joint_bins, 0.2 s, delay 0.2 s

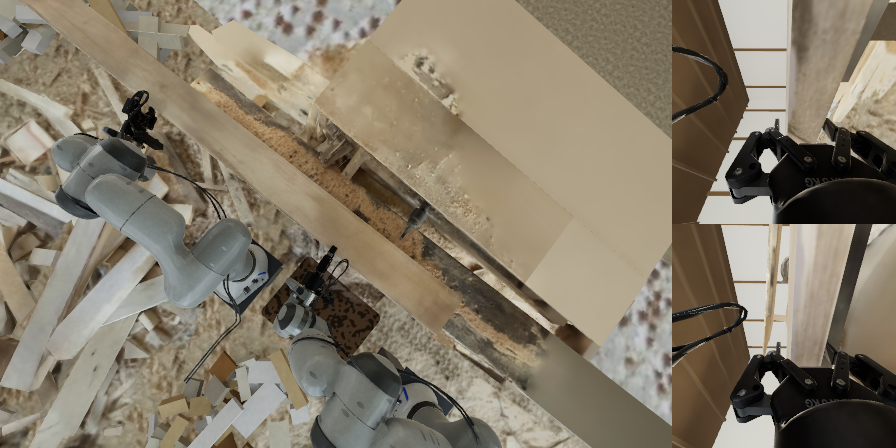R joints 89 54 4 -108 -95 88 72, 240 171 32, 100 10 0, 0 -1 -100, 75. L joints 90 65 0 -84 -108 99 62, 238 1106 27, 94 35 1, 1 0 -100, 76. Camera 196 127 1094, 11 9 -99, 63 -78 0

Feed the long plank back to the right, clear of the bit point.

129 128 124 129 113 137 128 218 127 136 129 144 129 130 120 218
